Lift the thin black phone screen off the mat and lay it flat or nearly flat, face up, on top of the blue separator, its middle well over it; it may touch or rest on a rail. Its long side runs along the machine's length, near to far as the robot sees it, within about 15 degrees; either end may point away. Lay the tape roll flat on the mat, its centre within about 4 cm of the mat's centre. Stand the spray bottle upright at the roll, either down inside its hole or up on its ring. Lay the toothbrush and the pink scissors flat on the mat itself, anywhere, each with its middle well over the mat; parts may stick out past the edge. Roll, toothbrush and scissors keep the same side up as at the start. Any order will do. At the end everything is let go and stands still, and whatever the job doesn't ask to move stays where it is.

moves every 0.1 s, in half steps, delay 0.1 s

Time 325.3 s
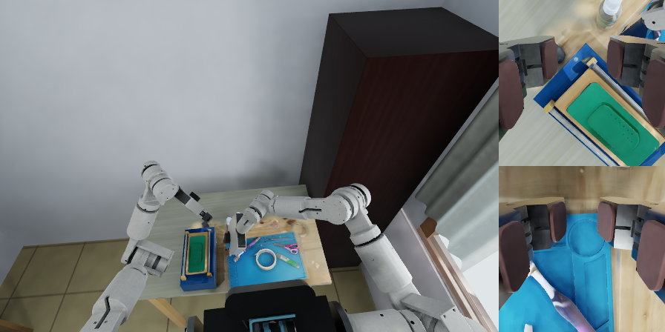C546 R465806399469594517497481598041e563656357 L442752413520596522573500431059e394714351

hold
hold
hold
hold
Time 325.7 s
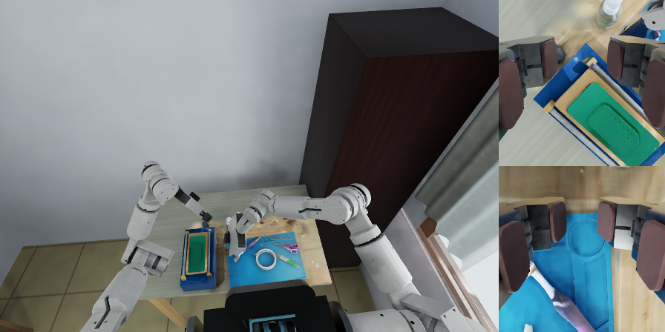C546 R465806399469594517497481598041e563656357 L442752413520596522573500431059e394714351

hold
hold
R494498498500500500505
R487494494500500500505
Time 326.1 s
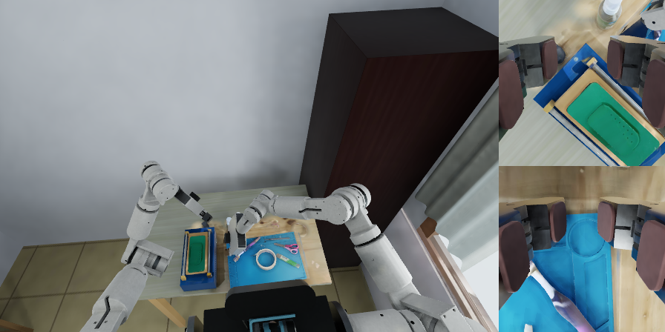C546 R465806399469594517497481598042e563656356 L442752413520596522573500431059e394714351

R491496496
R489500495500500500505
R485500494
R483500493
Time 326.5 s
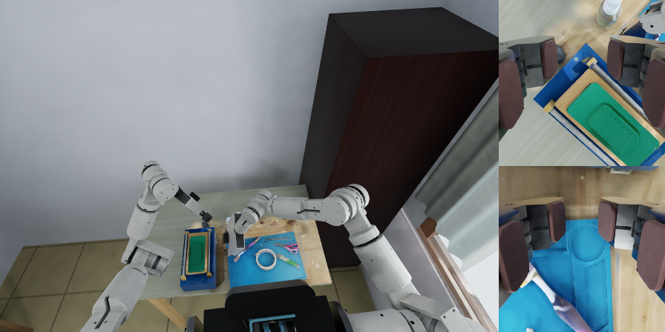C546 R463805398470594518497480598043e562656356 L442752413520596522573500431059e394714351

R483502493
R486504495
R489504498
R494504498
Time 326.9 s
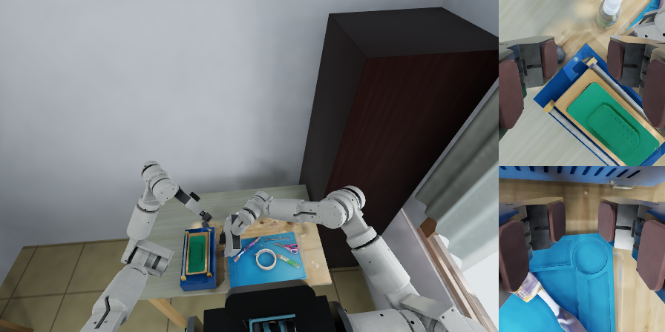C546 R459805397469593518497480598042e559658354 L442752413520596522573500431060e394714351

R498506499
R502506501
R506504502
R508502503
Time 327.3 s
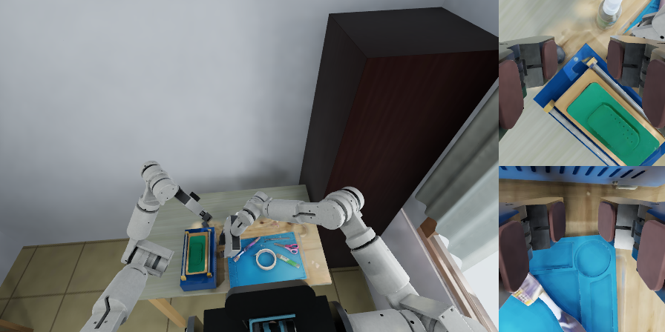C546 R459806397469593518497480598042e559658354 L442752413520596522573500431060e394714351

R508502503
R508504503
R508504503
R511502502
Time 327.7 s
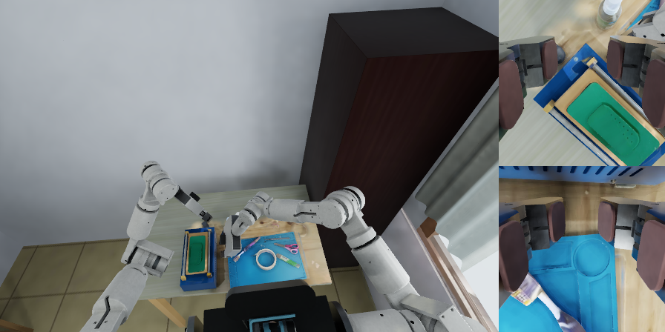C546 R460806397469593518498481598043e560658355 L442752413520596522573500431060e394714351

R511502502500500500505
R509502504
R508502503
R508502503
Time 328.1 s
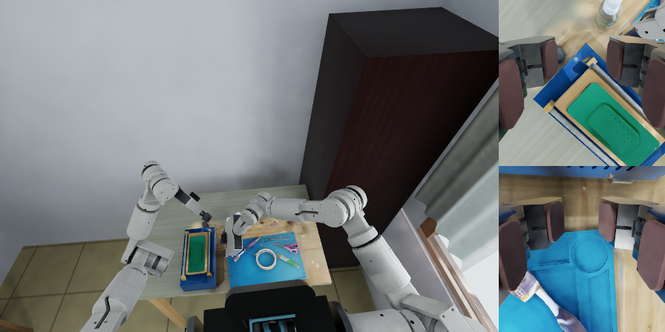C546 R461806398468593518498481598043e561658356 L442752413520596522573500431060e394714351

R500500500500500500500
R500500500500500500500
R509506501
R504502501
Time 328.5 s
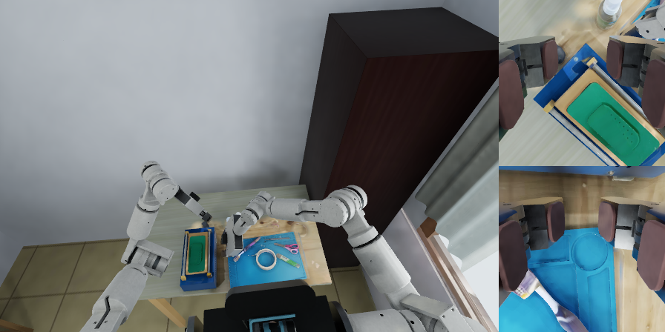C546 R461806398469593518498480598043e561657356 L442752413520596522573500431060e394714351

hold
hold
hold
hold
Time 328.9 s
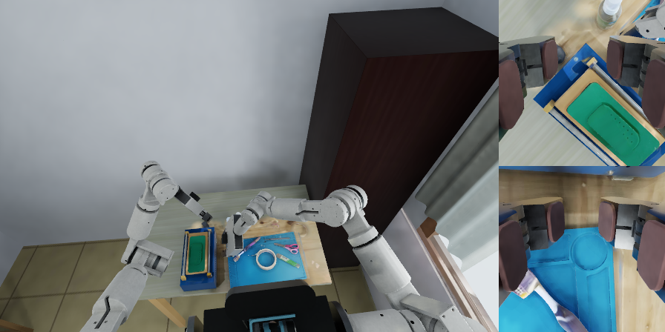C546 R461806398469593518498480598043e561657356 L442752413520596522573500431060e394714351

hold
hold
hold
hold
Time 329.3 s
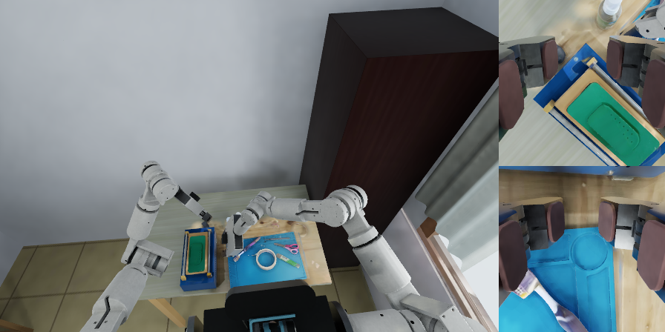C546 R461806398469593518498480598043e561657356 L442752413520596522573500431060e394714351

hold
hold
hold
hold
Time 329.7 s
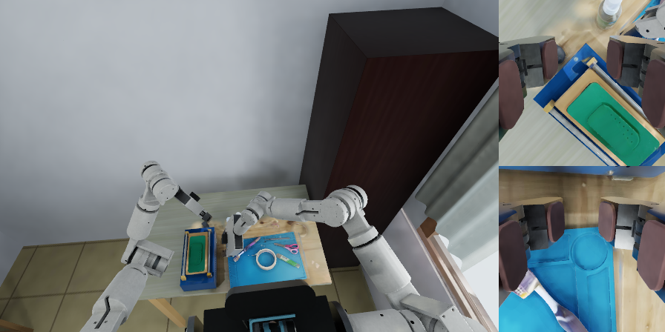C546 R461806398469593518498480598043e561657356 L442752413520596522573500431060e394714351

hold
hold
hold
hold
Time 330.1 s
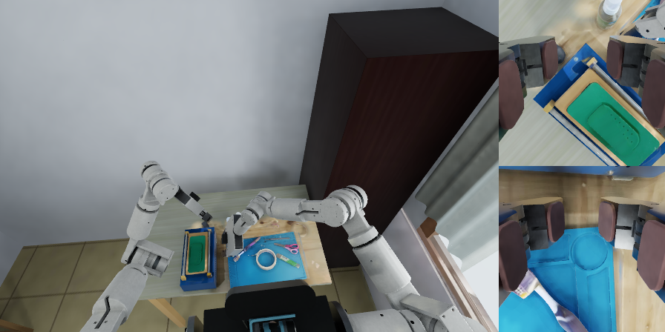C546 R461806398469593518498480598043e561657356 L442752413520596522573500431060e394714351

hold
hold
hold
hold
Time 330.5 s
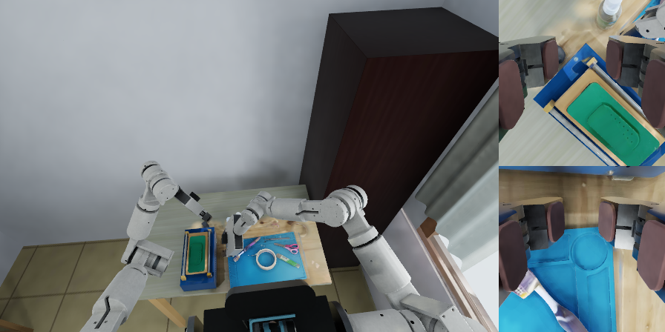C546 R461806398469593518498480598043e561657356 L442752413520596522573500431059e394714351

hold
hold
hold
hold
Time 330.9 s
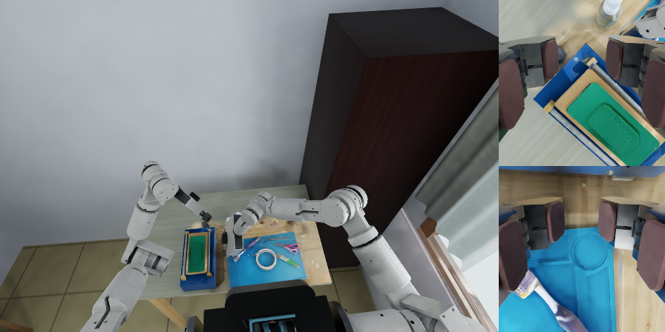C546 R461806398469593518498480598043e561657356 L442752413520596522573500431059e394714351

hold
hold
hold
hold
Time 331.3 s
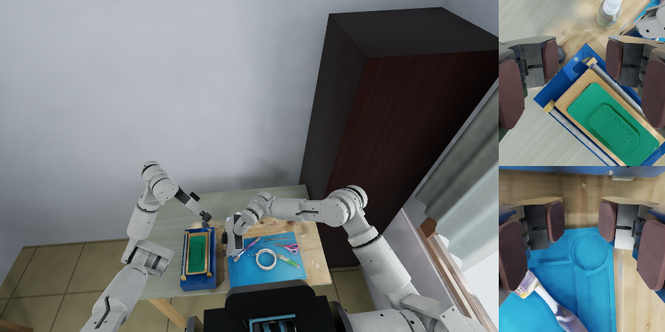C546 R461806398469593518498480598043e561657356 L442752413520596522573500431059e394714351

hold
hold
hold
hold
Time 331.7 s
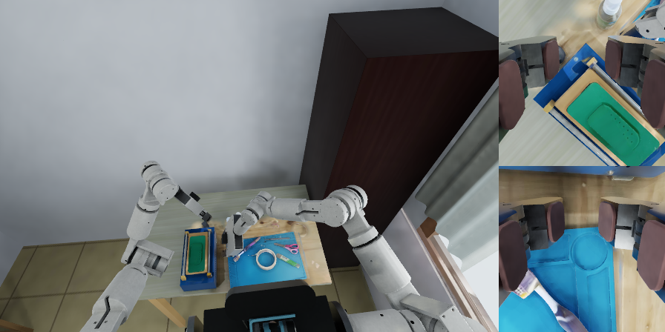C546 R461806398469593518498480598043e561657356 L442752413520596522573500431058e394714351

hold
hold
hold
hold
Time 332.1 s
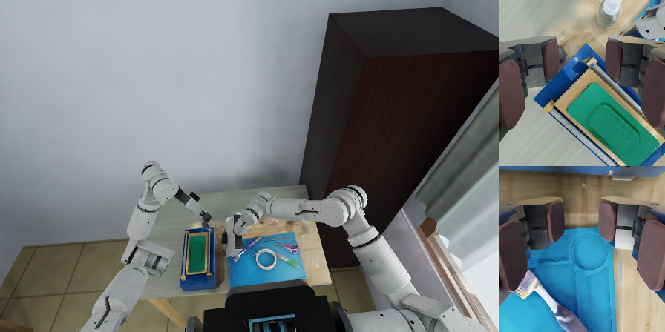C546 R461806398469593518498480598043e561657356 L442752413520596522573500431058e394714351

hold
hold
hold
hold
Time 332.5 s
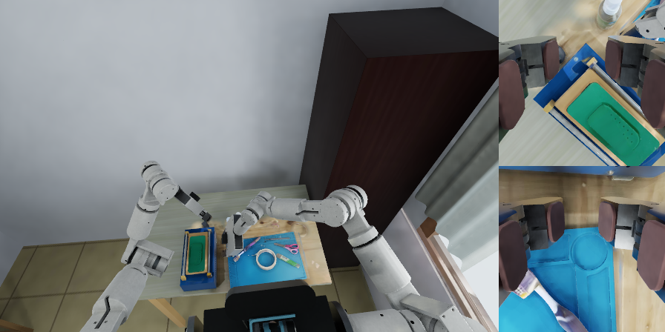C546 R461806398469593518498480598043e561657356 L442752413520596522573500431057e394714351

hold
hold
hold
hold
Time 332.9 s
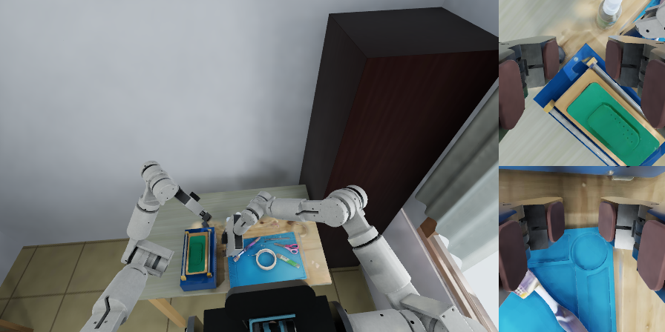C546 R461806398469593518498480598043e561657356 L442752413520596522573500431057e394714351

hold
hold
hold
hold
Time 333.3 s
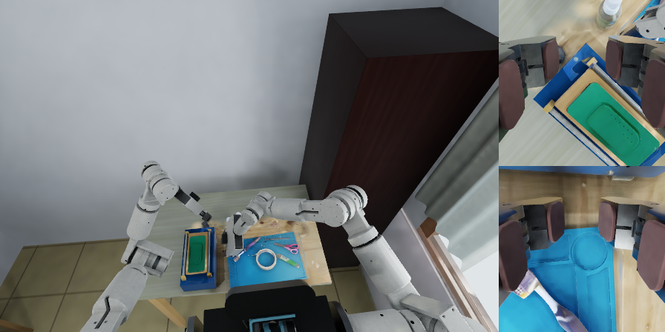C546 R461806398469593518498480598043e561657356 L442752413520596522573500431057e394714351

hold
hold
hold
hold
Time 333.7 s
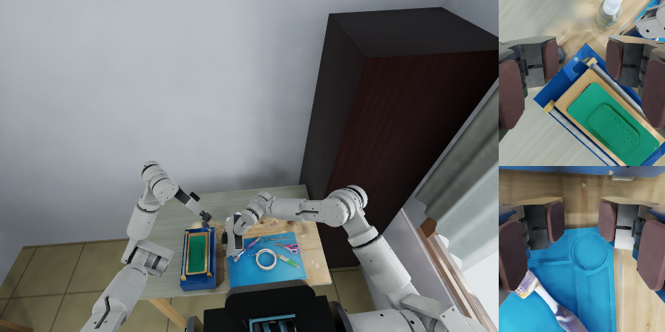C546 R461806398469593518498480598043e561657356 L442752413520596522573500431057e394714351

hold
hold
hold
hold
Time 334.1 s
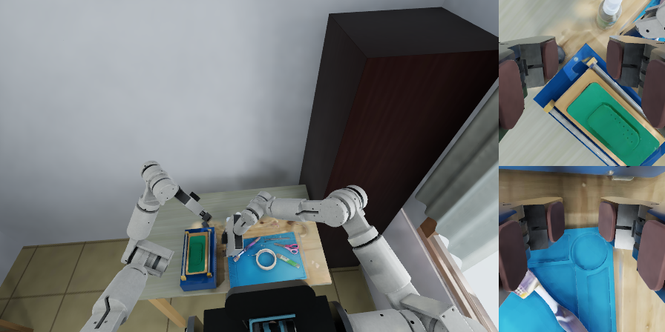C546 R461806398469593518498480598043e561657356 L442752413520596522573500431057e394714351

hold
hold
hold
hold
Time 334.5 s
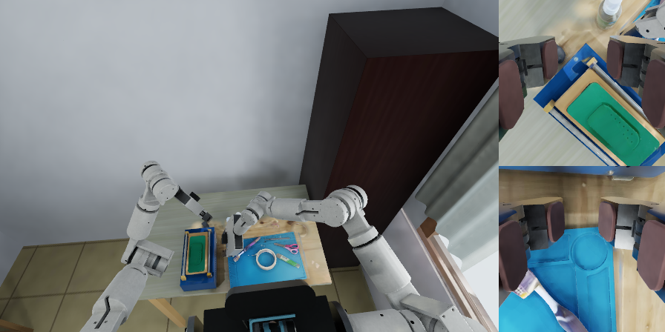C546 R461806398469593518498480598043e561657356 L442752413520596522573500431058e394714351

hold
hold
hold
hold
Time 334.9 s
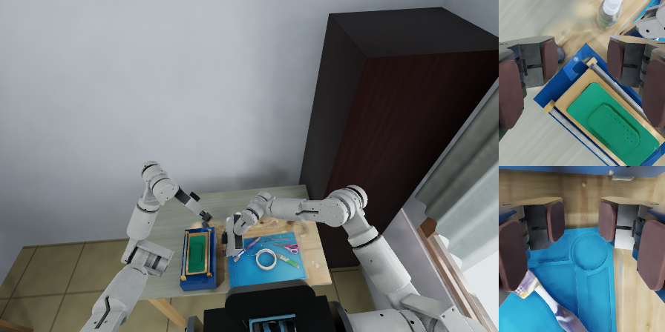C546 R461806398469593518498480598043e561657356 L442752413520596522573500431059e394714351

hold
hold
hold
hold
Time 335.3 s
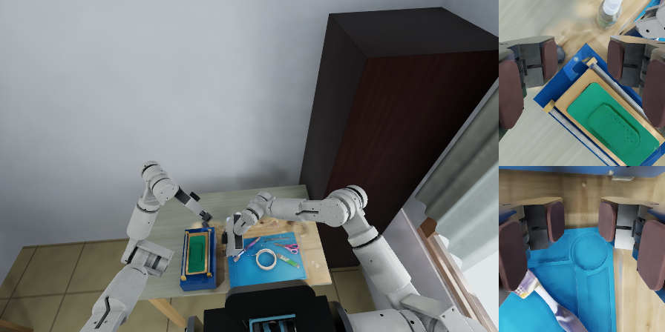C546 R461806398469593518498480598043e561657356 L442752413520596522573500431059e394714351

hold
hold
hold
hold
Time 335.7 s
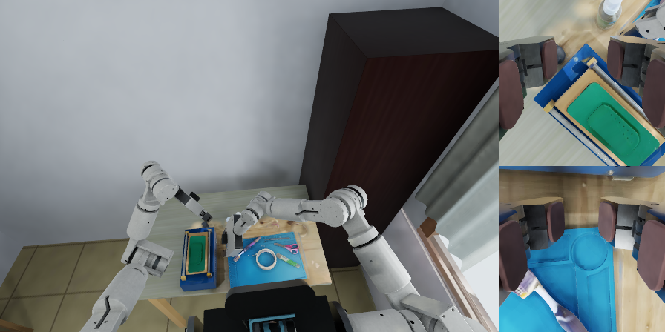C546 R461806398469593518498480598043e561657356 L442752413520596522573500431059e394714351

hold
hold
hold
hold
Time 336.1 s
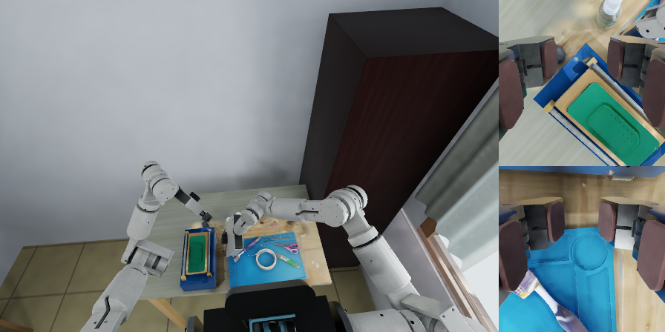C546 R461806398469593518498480598043e561657356 L442752413520596522573500431060e394714351

hold
R503500499
R504500501
hold
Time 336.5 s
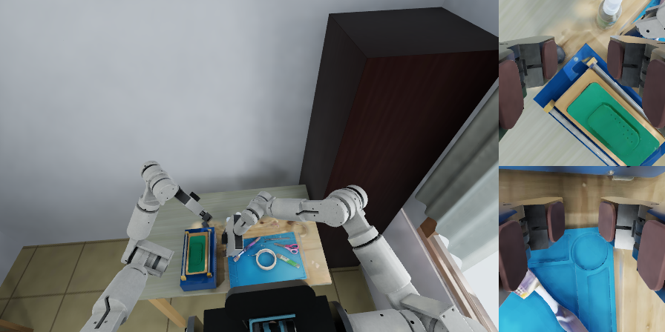C546 R461806398468593518498480598043e561657356 L442752413520596522573500431060e394714351

R504502501
R506502502
R506500502
R504500501
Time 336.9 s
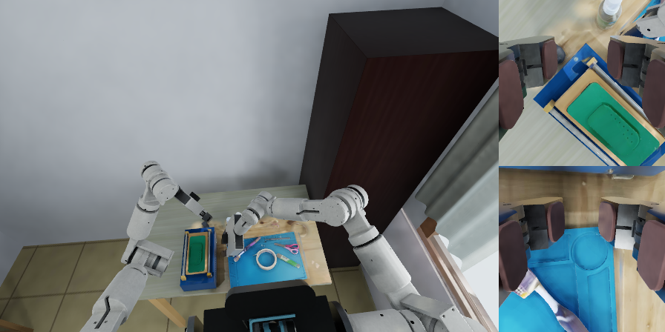C546 R462806398468593518498481598043e562657356 L442752413520596522573500431060e394714351

hold
hold
hold
hold
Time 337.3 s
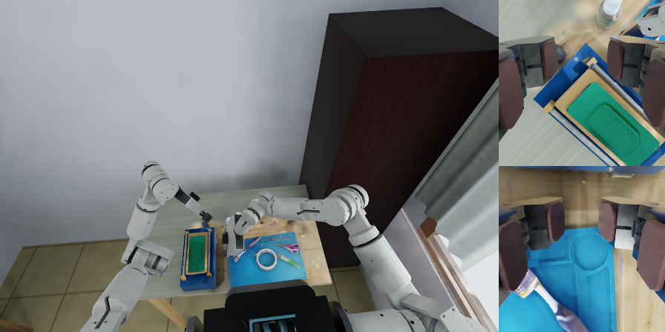C546 R462806398468593518498481598043e562657356 L442752413520596522573500431060e394714351

hold
hold
hold
hold
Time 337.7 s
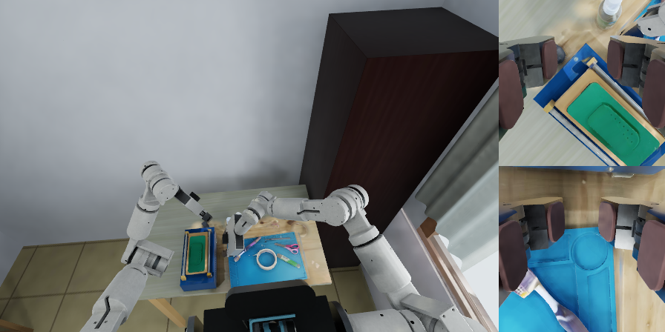C546 R462806398468593518498481598043e562657356 L442752413520596522573500431060e394714351

hold
hold
hold
hold
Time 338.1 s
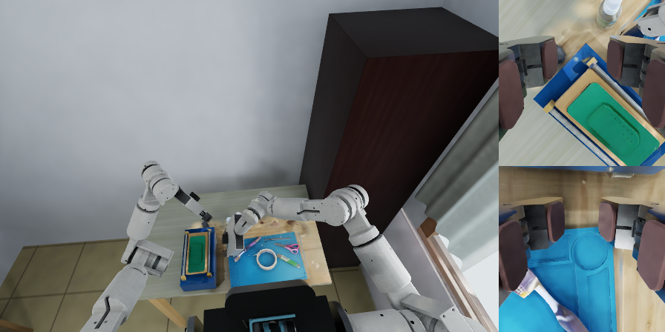C546 R462806398468593518498481598043e562657356 L442752413520596522573500431060e394714351

hold
hold
hold
hold
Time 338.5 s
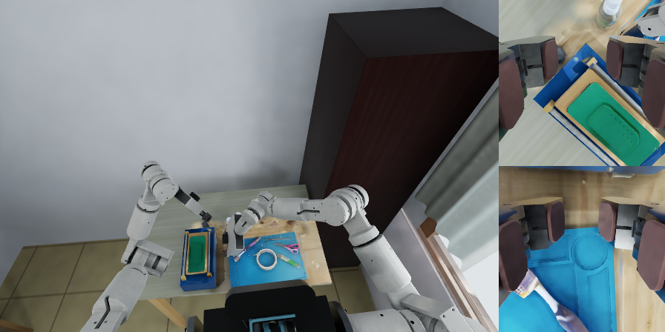C546 R462806398468593518498481598043e562657356 L442752413520596522573500431060e394714351

hold
hold
hold
hold
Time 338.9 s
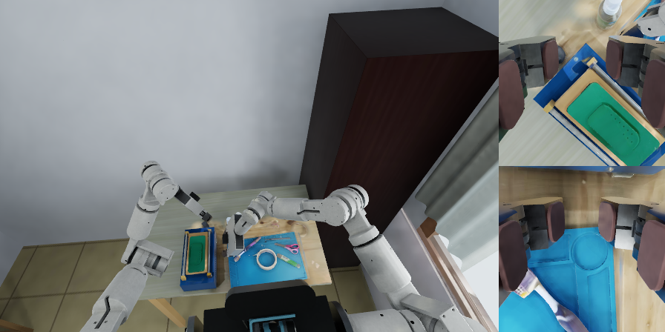C546 R462806398468593518498481598043e562657356 L442752413520596522573500431059e394714351

hold
hold
hold
hold
